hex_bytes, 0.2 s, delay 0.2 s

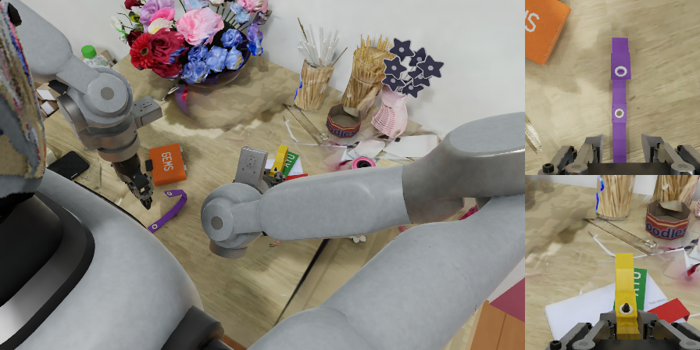R 26 699 518, 24 63 73, 95 0 -32, 19. L -255 731 466, 0 100 0, 68 0 -74, 35. Camera 848, 0 81 59, 100 0 0

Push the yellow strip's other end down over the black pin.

7D980282C800800800EC5800800800800800800A8E
